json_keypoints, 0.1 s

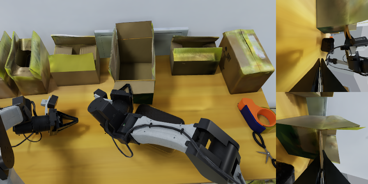R 404 37 177, 94 -25 -22, 24 4 97, 2. L 326 239 89, 22 -91 -34, 0 -35 94, 5. Camera -48 22 880, 52 -3 -85, -5 -100 0
{"right": {"points": [291.0, 66.1, 203.0, 401.7, 36.1, 166.0, 406.9, 37.0, 187.5]}, "left": {"points": [299.4, 348.4, 130.1, 326.2, 234.7, 100.1, 326.2, 243.4, 77.2]}}

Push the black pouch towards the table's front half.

{"right": {"points": [299.3, 56.1, 186.6, 408.9, 19.2, 153.2, 413.3, 20.0, 172.7]}, "left": {"points": [296.3, 350.4, 125.7, 323.5, 237.4, 93.4, 323.0, 246.6, 70.4]}}
